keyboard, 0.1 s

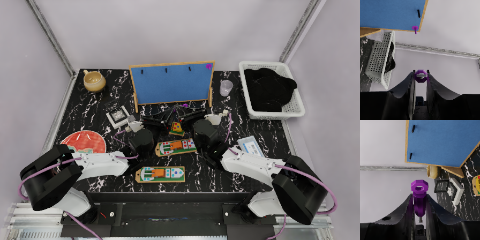R 10 652 465, -28 10 96, 17 98 -5, 16. L -24 657 454, 25 1 97, -17 -98 5, 17. Camera 889, 2 84 54, 100 -2 0

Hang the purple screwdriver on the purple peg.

R> x12 L> x15
